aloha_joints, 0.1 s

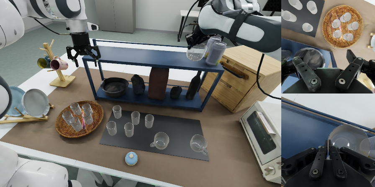R joints 13 14 8 -76 0 119 -1, 689 -112 425, 46 20 -87, 40 -92 0, 5. L joints 2 -5 -3 -96 -1 81 -19, 481 407 349, -16 -3 -99, -35 94 3, 88. Camera -36 26 700, 72 13 -68, 19 -98 2
[0.035, -0.084, -0.050, -1.668, -0.011, 1.413, -0.332, 1.00, 0.233, 0.246, 0.137, -1.331, -0.008, 2.079, -0.020, 0.06]

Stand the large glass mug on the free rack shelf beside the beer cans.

[0.035, -0.084, -0.050, -1.668, -0.011, 1.413, -0.332, 1.00, 0.233, 0.246, 0.137, -1.331, -0.008, 2.079, -0.020, 0.03]
